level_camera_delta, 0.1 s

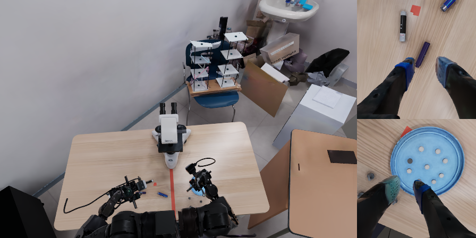R 76 1203 374, -10 98 14, 78 -1 62, 19. L -235 1163 327, 34 87 35, 40 20 -89, 24. Camera 1285, -2 83 56, 100 2 0

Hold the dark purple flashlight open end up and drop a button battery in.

R496522504484502490501 L495517505493511514501
